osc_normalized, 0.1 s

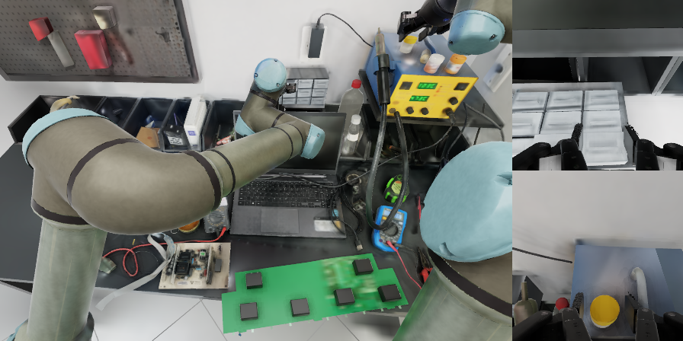R 844 -333 426, 64 1 -77, 0 -100 0, 47. L 863 37 234, 77 -1 -64, 1 100 0, 46. Camera 80 11 760, 62 8 -78, 9 -100 -3

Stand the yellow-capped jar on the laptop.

[-0.002, 0.001, -0.004, 0.000, 0.000, 0.000, -0.06, 0.000, 0.000, 0.000, 0.000, 0.000, 0.000, -0.05]
